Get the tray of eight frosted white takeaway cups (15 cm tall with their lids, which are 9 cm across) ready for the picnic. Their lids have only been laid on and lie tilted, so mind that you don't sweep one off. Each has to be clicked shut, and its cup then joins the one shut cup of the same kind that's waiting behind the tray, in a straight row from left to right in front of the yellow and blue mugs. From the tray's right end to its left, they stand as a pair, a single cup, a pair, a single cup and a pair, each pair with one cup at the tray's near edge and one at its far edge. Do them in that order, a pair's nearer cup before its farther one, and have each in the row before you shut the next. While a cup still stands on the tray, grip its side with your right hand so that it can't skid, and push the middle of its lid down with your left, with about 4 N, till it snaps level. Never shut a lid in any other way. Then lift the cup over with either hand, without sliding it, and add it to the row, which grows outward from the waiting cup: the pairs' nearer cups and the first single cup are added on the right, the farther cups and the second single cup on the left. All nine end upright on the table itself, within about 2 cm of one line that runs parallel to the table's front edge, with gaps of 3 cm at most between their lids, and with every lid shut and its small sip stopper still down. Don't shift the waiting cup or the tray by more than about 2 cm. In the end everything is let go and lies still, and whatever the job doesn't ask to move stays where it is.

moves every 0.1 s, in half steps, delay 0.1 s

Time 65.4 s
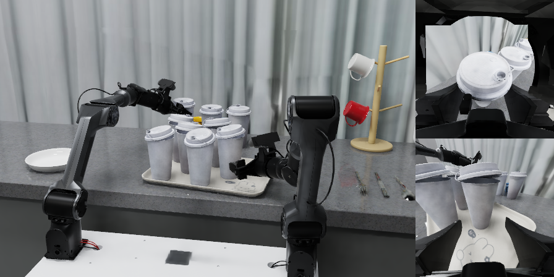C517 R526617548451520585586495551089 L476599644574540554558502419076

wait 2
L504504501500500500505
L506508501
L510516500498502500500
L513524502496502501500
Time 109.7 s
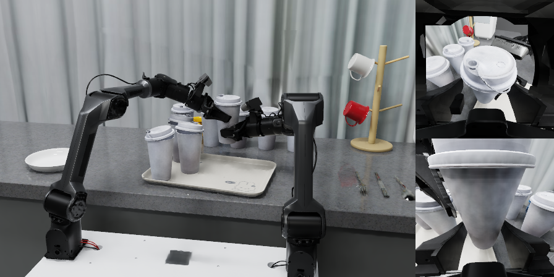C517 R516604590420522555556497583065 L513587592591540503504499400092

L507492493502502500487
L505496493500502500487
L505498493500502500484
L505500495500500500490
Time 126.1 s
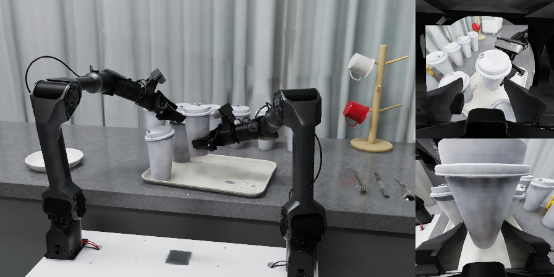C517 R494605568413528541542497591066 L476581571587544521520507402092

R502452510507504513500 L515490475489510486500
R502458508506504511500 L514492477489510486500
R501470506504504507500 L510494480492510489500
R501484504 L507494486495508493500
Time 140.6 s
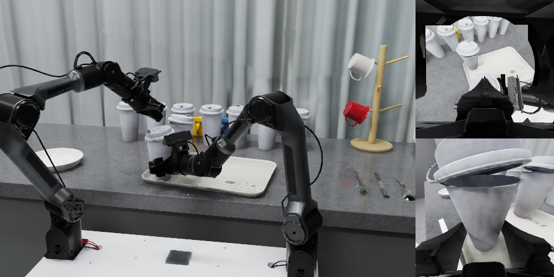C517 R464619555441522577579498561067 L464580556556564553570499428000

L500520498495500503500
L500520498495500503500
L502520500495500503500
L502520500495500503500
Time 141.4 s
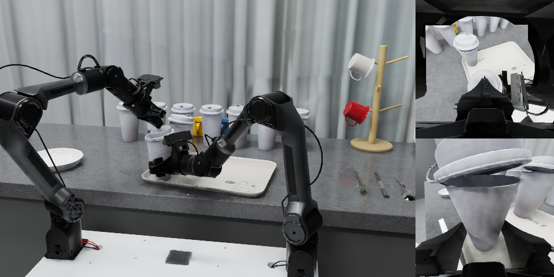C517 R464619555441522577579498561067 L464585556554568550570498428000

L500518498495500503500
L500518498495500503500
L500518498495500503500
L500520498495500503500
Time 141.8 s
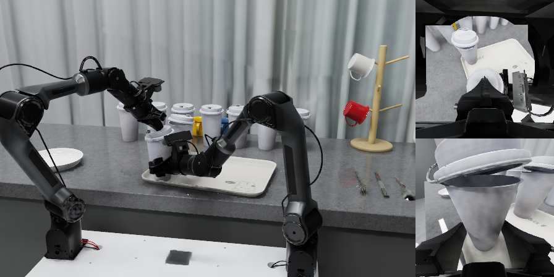C517 R464619555441522577579498561067 L464588556553570549570498428000

L497524496495500505500
L497528495493500505500
L496532493491500506500
L494536491489500508500
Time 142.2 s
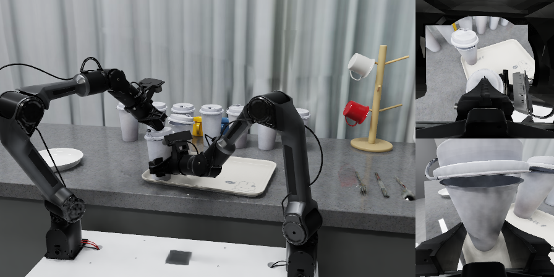C517 R464619555441522577579498561067 L464588556553569549570498428000

L494540491487500509500
L492542489488500511500
L492540489487500509500
L491544487486500511500
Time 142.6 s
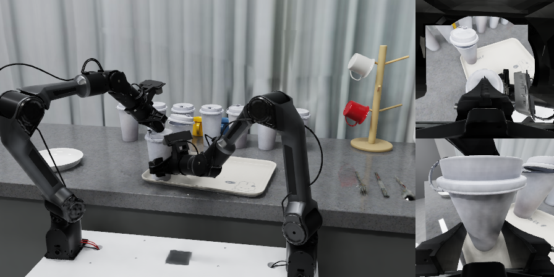C517 R464619555441522577579498561067 L464589556553570549570498428000

L491550487484500511500
L500500500500500500500
L500500500
L498506498
L498506498
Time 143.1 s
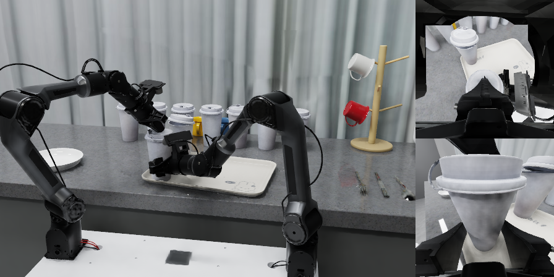C517 R464619555441522577579498561067 L464589556553569549570498428000

L498502498498500500507
L498496498500500500500
R500498500 L498474502
L500454508500498500500
R500488498500500502500 L505432527
R500476498503500505500 L507422547496494503500
R502460500506500509500 L516428578495492505500
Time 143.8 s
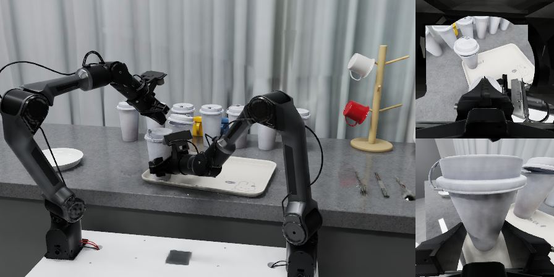C517 R464618555441522577579498561067 L466581560553568550570498429000

R500450500506500511500 L524438599495492505500
R513448504506502511500 L529470615498490500500
R524448507508504511500 L533494622502488498500
R554460516505506507500 L529516606505486495500
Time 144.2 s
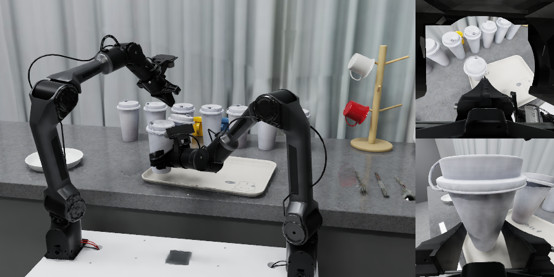C517 R465611555440517578579499561067 L472574578549570552574498432000

R578474521503508504500 L525520595509486492500
R608486529500510500500 L513514567510486490500
R625492532500512498500 L505502546510488490500
R636496536498512498500 L496486521511492492500
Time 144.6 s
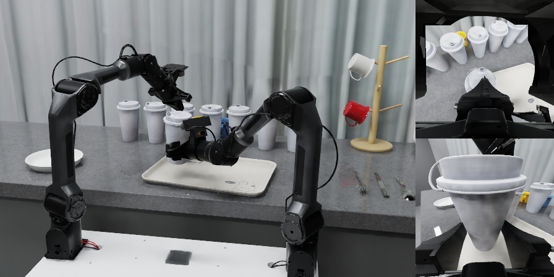C517 R482606561446514583584499555067 L478584594547569556578498437000

R638496536498512498500 L491476506509496494500
R638496538498512498500 L489472496507498495500
R638498540496514499500 L489468494505498495500
R639500542496514499500 L487470495505498497500
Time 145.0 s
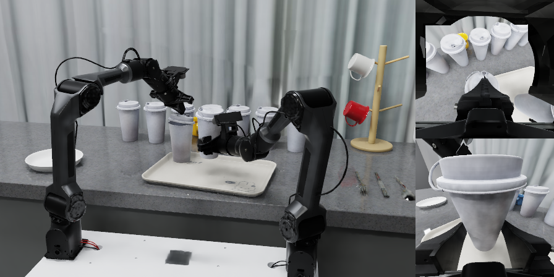C517 R503604566452514587587497548067 L478585596546568557579498438000

R639500544494514501500 L486468493505498497500
R640500545494514501500 L488470492505498497500
R638494548497514505500 L493474493
R637488554499512506500 L495484495
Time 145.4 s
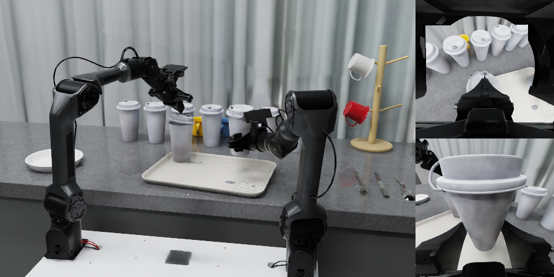C517 R531603573462518591592494540067 L478582595547566559579498439000

R638496558497510507500 L497494496
R639506564495508507500
R642512567496506509500
R643514571496506509500
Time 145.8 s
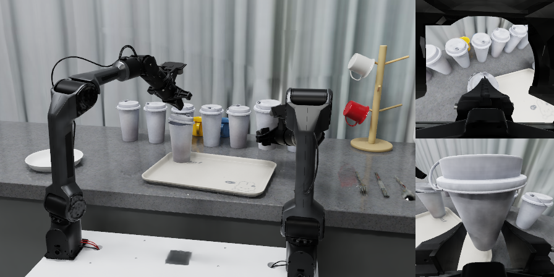C517 R553602582465518592593492537067 L477581595547565559579498439000

R645514573498506509500
R647514574498508509500
R649512574498508511500
R648512578498508511500
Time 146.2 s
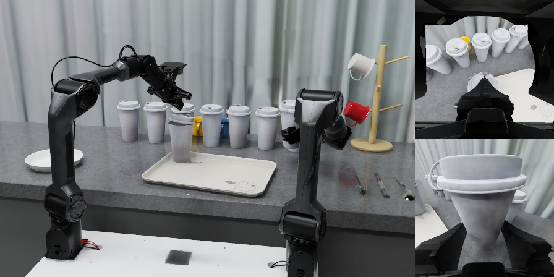C517 R572605591465519591592492537067 L477581595547565559579498439000

R645514581500510510500
R632518590500512510500
R623518596502512508500
R602516594502514508500
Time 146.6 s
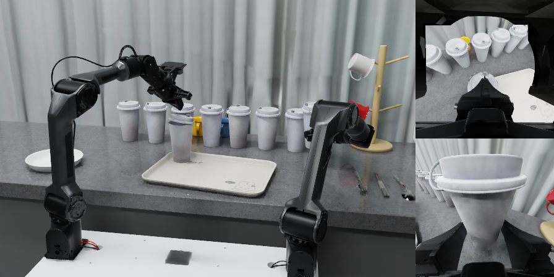C517 R593610604464522591592492538067 L477581595547565559579498439000

R585512587502514510500
R564500567504514509500
R551490551506516509500
R535478534508516509500
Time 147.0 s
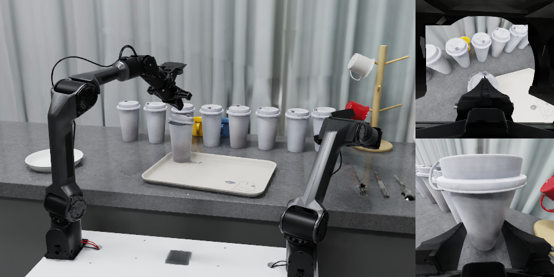C517 R603617615464524590592492539067 L477581595547565559579498439000

R527468523508516509500
R524464520508516509500
R522464518508516509500
R522464518510516508500
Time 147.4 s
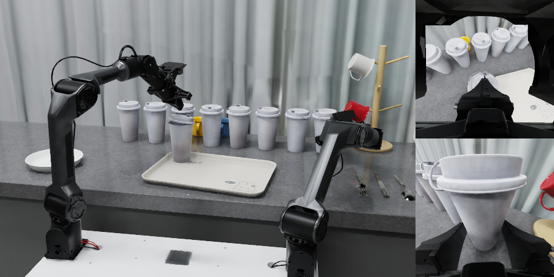C517 R604618616464525590592493539067 L477581595547565559579498439000

R522464518510516508500
R522466516510514508500
R516470511507512507500
R509480506505508505500
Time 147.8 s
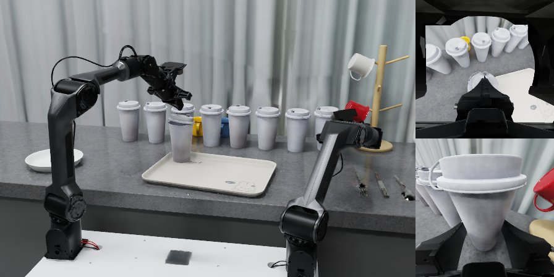C517 R606616618468522592594494534067 L477581595547565559579498439000

R505488503
R500492500
R498494498
R498496498
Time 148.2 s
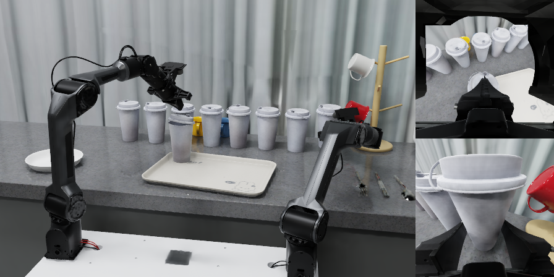C517 R607615619470520593595495532067 L477581595547565559579498439000

hold
hold
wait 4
R496506499
R492510502498498502500
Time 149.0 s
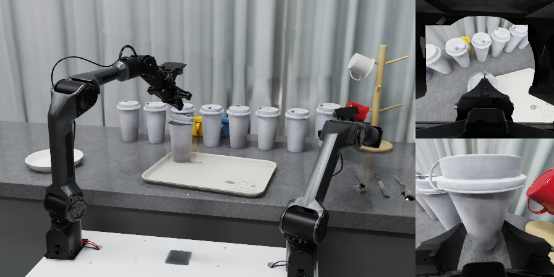C517 R607614619470520593595495532067 L477581595547565559579498439000

R488520502496498503500
R487526505495496503500
R491532504495498503500
R496536503495498505500
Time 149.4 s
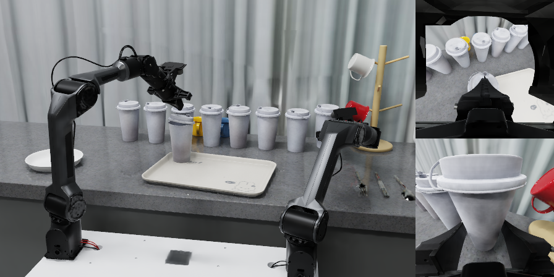C517 R605615619469521593594496533067 L477581595547565559579498439000

R502538502495500503505
R502538502495500503500
R502528502
R502522502
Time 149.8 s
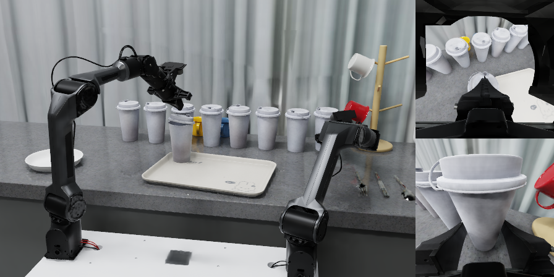C517 R605618619468522592594498533067 L477581595547565559579498439000

R502518500496500501517
R504516497498500500517
R507510486496502503517
R513506475495504503507
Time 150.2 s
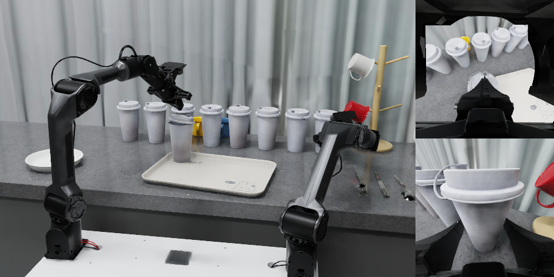C517 R604618619468522592594499533084 L477581595547565559579498439000

R515494450496506503500
R517476431498506502500
R495472415502504502500
R473474407505498503500
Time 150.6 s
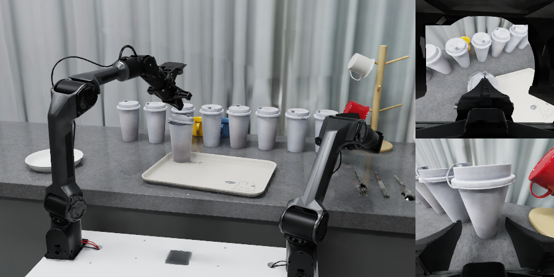C517 R606618611471525593596502529089 L477581595547565559579498439000

R428484415506492501500
R397492425508490500500
R367500445504490499500
R347504461502490500500
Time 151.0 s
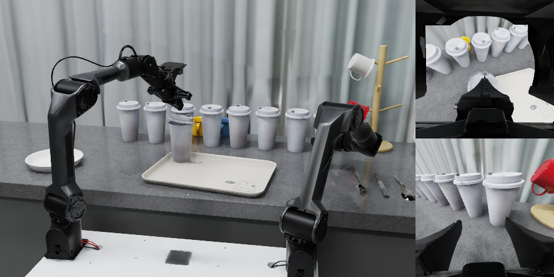C517 R596615598472523593596502529089 L477581595547565559579498439000

R334510474500490498500
R336516478498492498500
R337518480496488499500
R338518477496484499500
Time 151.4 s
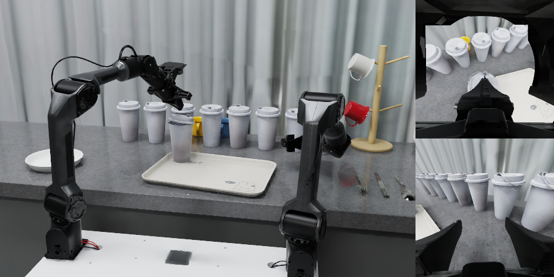C517 R569614593468524592595501532089 L477581595547565559579498439000

R336518478498474498500
R334518476497466496500
R332518475499458496500
R330518475500456498500
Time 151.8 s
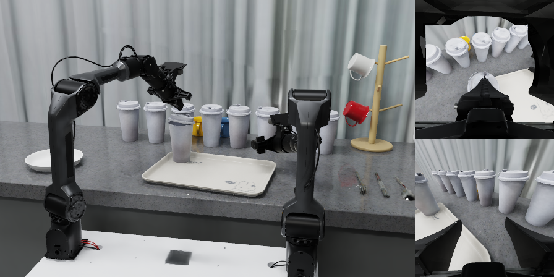C517 R540614589456526586589501545089 L477581595547565559579498439000

R328522477500458498500
R329524479500462498500
R330524485500470498500
R333526491500476498500
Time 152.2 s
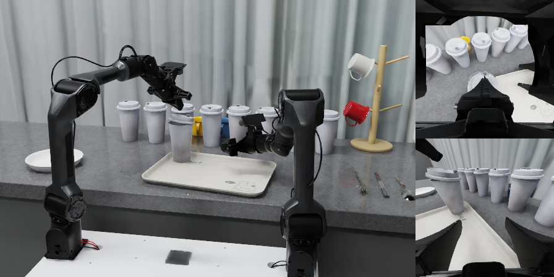C517 R514615585442527577580500560089 L477581595547565559579498439000

R354524495502480498500
R375522497502482498500
R410518500504486497500
R435516501504488499500
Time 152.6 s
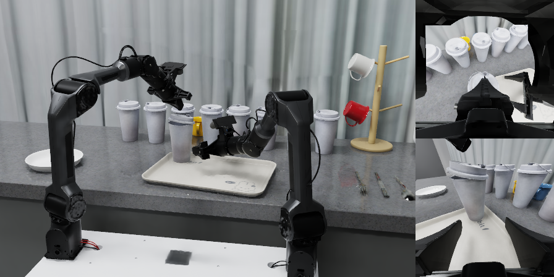C517 R496617584438528573576501565089 L477581595547565559579498439000

R459512500504490499500
R471510500506490499500
R478506500506488499500
R480506500506488499500
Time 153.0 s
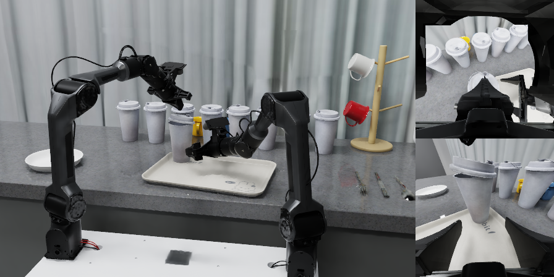C517 R492618584438529573577501564089 L477581595547565559579498439000

R480506500506488499500
R479508498505488497500
R481504496506488499500
R487498496506492501500
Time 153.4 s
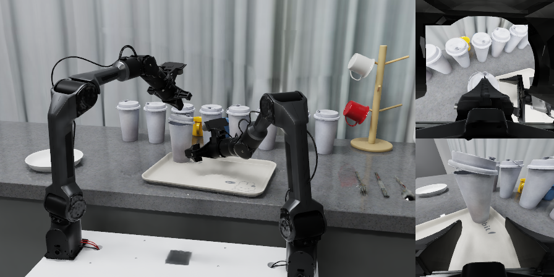C517 R491619585437529572575500566089 L477581595547565559579498439000

R491494498504494501500
R496496499
hold
hold
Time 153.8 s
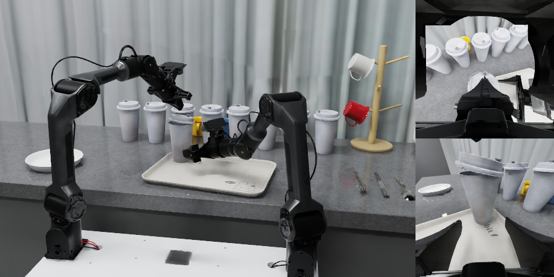C517 R489619584434527570573499569089 L477581595547565559579498439000

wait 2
R495500505 L500500502500500500490
R487502509500498500500 L500500500
R472502524504496501500 L500502500
R462502532505494503500
R454498536507494503500 L500506502498500500500
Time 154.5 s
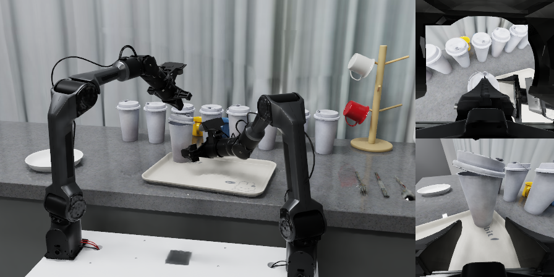C517 R486620588433526569572498570089 L477581595547566559579498439000

R456494537507494503500 L500510502
R460490535509496502500 L500516502496500503500
R465490531507496503500 L501522504
R476490521 L501518504496500503500
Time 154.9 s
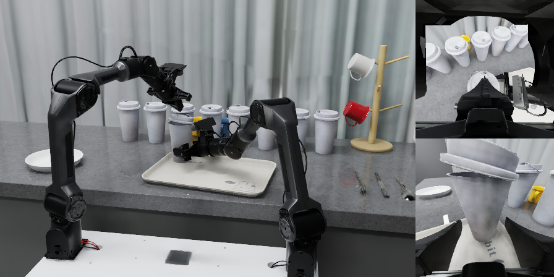C517 R480620593431523568569496572089 L477582595547566559579498439000

R486490513 L501518504
R495490505 L501514506
R500492502 L501512506
R502498500500502500481 L501512506
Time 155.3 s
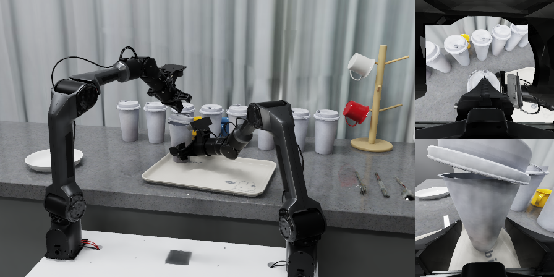C517 R477620596429521568568496573089 L477583595546567558579498439000

R504504497498502500481 L501512504
R504506497498502498481 L501508504
R503508495496502499490 L501504504
R504508497496502499493
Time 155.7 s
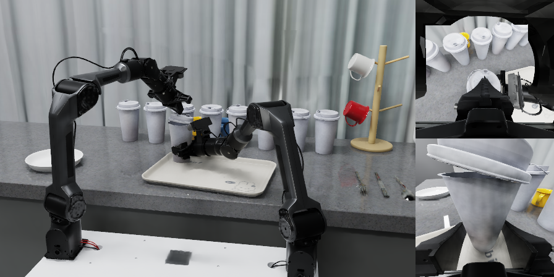C517 R477620596429521568568496573068 L477585595546568557579498439000

R504508497498502498494
R504508497498502498494
R504508497498502498505
R504508497
R504508497
R504508497
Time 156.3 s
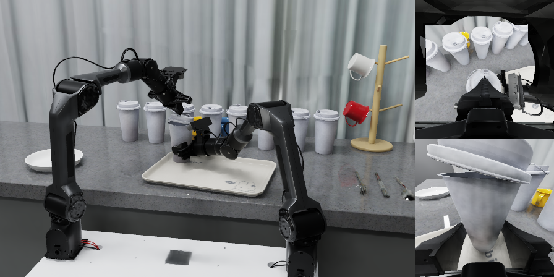C517 R477620596429521568568496573067 L477585595546568557579498439000

R504508497
R503508495
R504506497
R504506497
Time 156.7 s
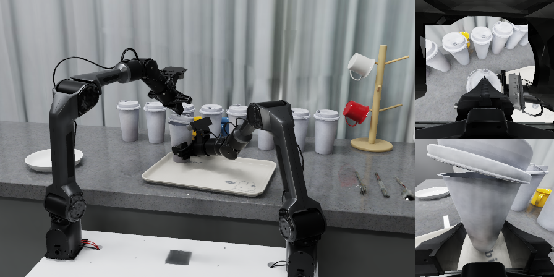C517 R477620596430521568569496572067 L477585595546568557579498439000

R502506500
R502506500
R502506500
R502506500
R502506500
R502504500
R502504500
R502504500
R502504502
R500504502
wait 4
L502506498498502500500
L502512498496502501500
L504514497
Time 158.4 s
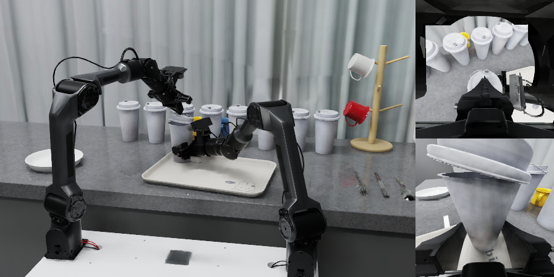C517 R477620595430521568569496572067 L477585595546568558579498439000

L504520497495500503500
L503524495493500504500
L503524495495500503500
L503526493493502504500
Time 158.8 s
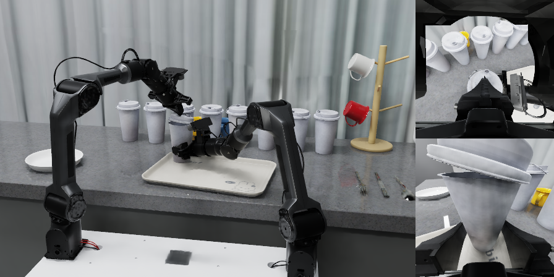C517 R477620595430522568569496572067 L477586596545569557579498439000

L503528493493502504500
L503526493493502504500
L500528492493500504500
L500528492493500504500
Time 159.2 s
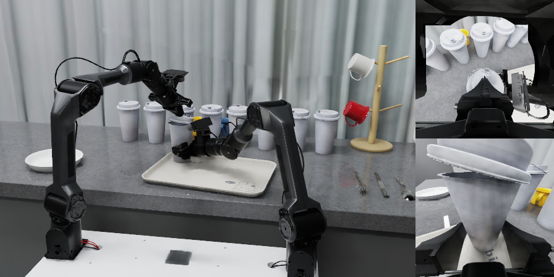C517 R477620595430522568569496572067 L477588596545570556579498439000

L500526492493500504500
L500530490491502504500
L500536490491502504500
L500536490491502506500
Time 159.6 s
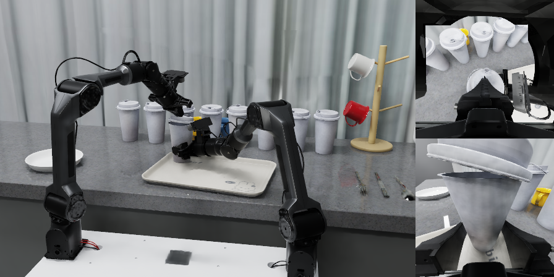C517 R477620595430522568569496572067 L477588596545570556579498439000

L500540488489500506500
L497546486487500507500
L499546486487500507500
L497550486485502507500
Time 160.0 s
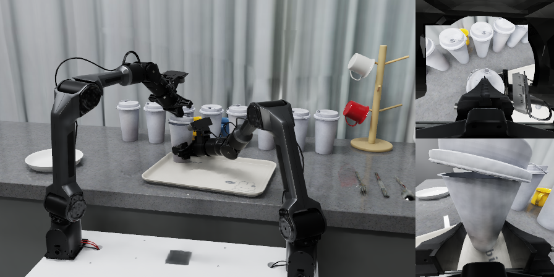C517 R477620595430522568569497572067 L477589596545570556579498439000

L497554484484502509500
L497548486485502509500
L497554484484500509500
L497560484482500510500
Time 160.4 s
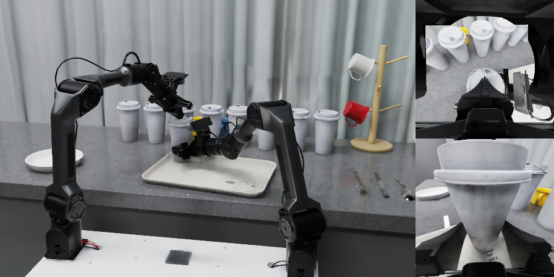C517 R477620595430522568569497572067 L477589596545570556579498439000

L497560484482502510500
L496566482482502510500
L496570482480502512500
L500500500500500500500
L500500500
L500508498
L500510498
R500500500 L500504498
R502500498 L500498498500500500500
R502500498500500500516 L493484493504502497500
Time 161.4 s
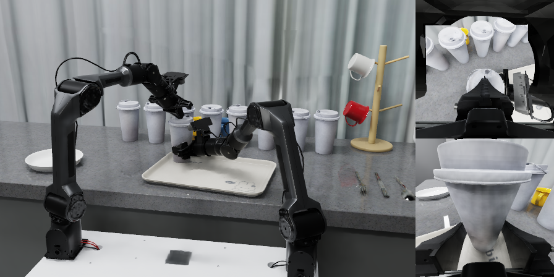C517 R477620595430522568569497572067 L477589596545570556579498439000

R504500497500500500516 L484468489507502495500
R510490488500500502517 L465448478513504491520
R512458479505498507508 L449432467518508488520
R526434466510500508500 L435434460518516486540
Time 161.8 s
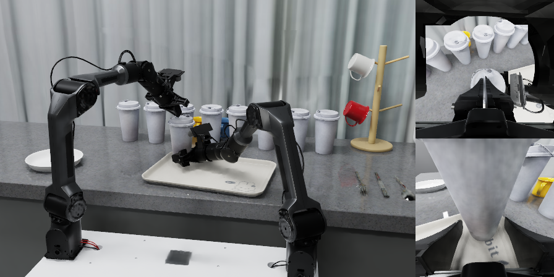C517 R479627593432529568570497571087 L473585595547566558578499438011

R540416457512502510500 L430442455516524487529
R555408446515506511500 L443466458512534487540
R563408438515508511500 L457488458506542491530
R567408436515508511500 L479528465504548489534
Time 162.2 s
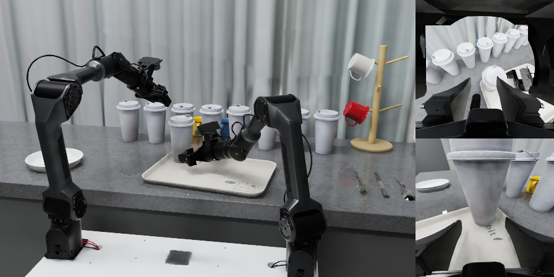C517 R489622584436531570573497568089 L460575591559556558569502428072

R568410433515508511500 L496558470502548487520
R558418444515508511500 L516590478502542481509
R547430450515506511500 L529610484503536475500
R528442466512502510500 L538614488501528473500
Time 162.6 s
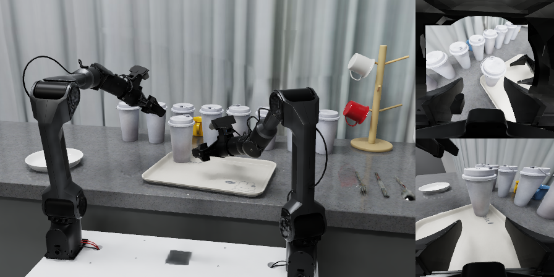C517 R500614574440529574577496564089 L456587588572551547553504415091

R518452480512500510500 L542600494503520473500
R506460491510498510500 L540566494501514475500
R499466496510498508500 L539538490499512476500
R493466497510496510500 L538512484495512476500
